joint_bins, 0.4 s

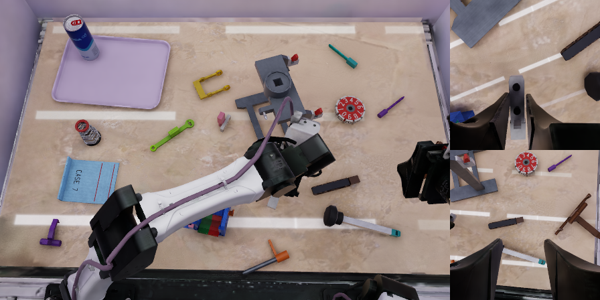R joints -19 49 68 -58 -21 -15, 228 -329 275, 80 9 -59, 9 -100 -3, 50. L joints -63 124 109 -50 -17 -36, 258 -115 92, 44 -20 -88, -37 -93 2, 18. Camera 1 -10 907, 37 3 -93, 2 -100 -2

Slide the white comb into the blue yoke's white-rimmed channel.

144 138 120 137 98 134 132 130 102 90 167 117 95 0
